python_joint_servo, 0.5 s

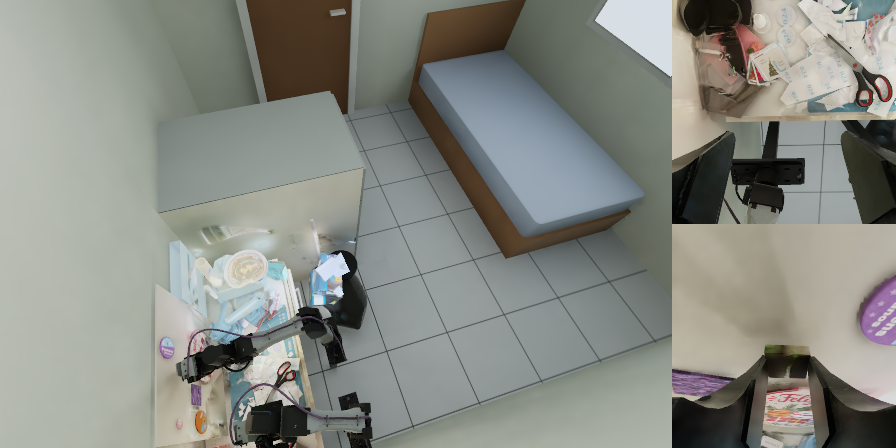R joints 5 99 92 -5 7 -15, 543 -149 335, 98 -3 -20, 3 -96 27, 32. L joints -15 86 112 -87 -8 -12, 275 110 317, 48 1 -87, -2 -100 -2, 87. Camera 76 157 1583, -15 -50 -85, -96 28 0
right.servo_j([0.095, 1.736, 1.614, -0.080, 0.120, -0.259])
right.gripper.move(0.032)
left.servo_j([-0.261, 1.505, 1.947, -1.525, -0.131, -0.210])
left.gripper.move(0.087)

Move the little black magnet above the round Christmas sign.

right.servo_j([-0.094, 1.702, 1.597, -0.095, -0.089, -0.151])
right.gripper.move(0.000)
